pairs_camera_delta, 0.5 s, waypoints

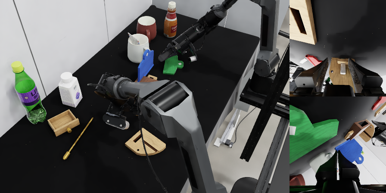R 70 -154 1168, -80 60 10, -3 14 -99, 0. L -42 44 1004, 27 33 91, -89 -28 36, 56. Camera 787, 0 -70 -72

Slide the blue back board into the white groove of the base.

R: position x=+0 y=+0 z=+0 | L: position x=-8 y=-19 z=-5 rotation rx=+3.1 ry=-1.8 rz=+1.6 grip=-1
